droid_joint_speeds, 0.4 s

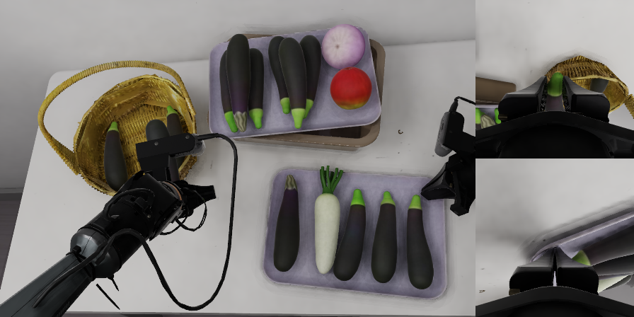R joints -4 121 -59 52 51 -111, 322 -185 18, -5 61 -79, -90 31 30, 0. L joints -23 79 -43 22 44 -52, 270 237 151, 37 16 -92, -22 97 8, 18. Camera 0 3 863, 42 16 -89, 3 -99 -17

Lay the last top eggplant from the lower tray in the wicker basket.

[0.00, 0.00, 0.00, 0.00, 0.00, 0.00, 1.00, 0.74, 0.72, -0.40, -0.25, -0.21, 0.82, 1.00]
